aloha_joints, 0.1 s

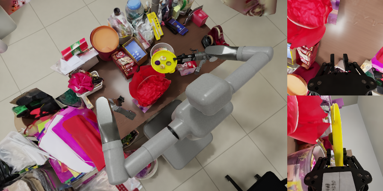R joints 22 86 -63 -108 -34 -34 -39, 356 -175 233, 46 89 1, 15 -9 99, 24. L joints 9 106 -15 -112 -15 -49 -69, 329 289 290, 10 -32 -94, -28 90 -33, 19. Camera 8 364 1467, 22 -17 -96, -62 -78 0
[0.161, 1.846, -0.265, -1.960, -0.264, -0.848, -1.213, 0.27, 0.380, 1.497, -1.093, -1.879, -0.586, -0.598, -0.686, 0.34]

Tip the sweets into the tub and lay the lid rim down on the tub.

[0.131, 1.874, -0.217, -1.960, -0.255, -0.856, -1.166, 0.27, 0.383, 1.485, -1.094, -1.803, -0.498, -0.712, -0.647, 0.18]
